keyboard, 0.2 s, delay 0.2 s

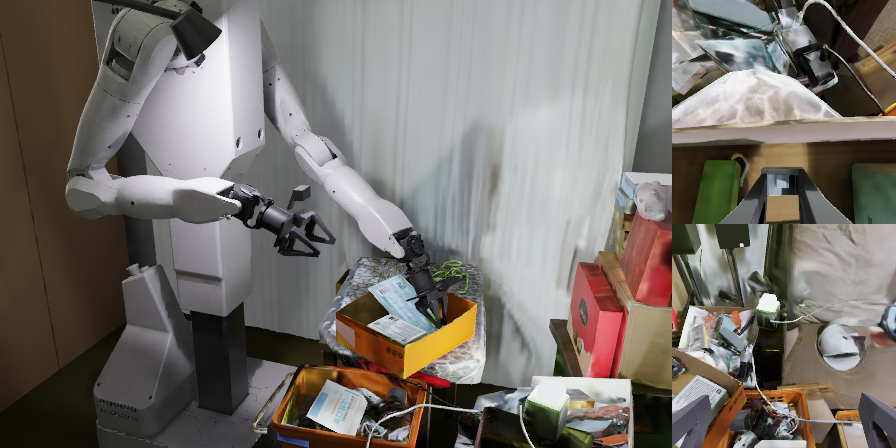R -29 517 1277, 87 36 -35, -36 -2 -93, 89. L 272 802 1444, 38 82 -43, -75 0 -67, 19. Base. Camera 875, 0 34 94, 100 0 0

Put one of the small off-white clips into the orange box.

R> x1 L> d2 f7 s5 i1 j1 x5
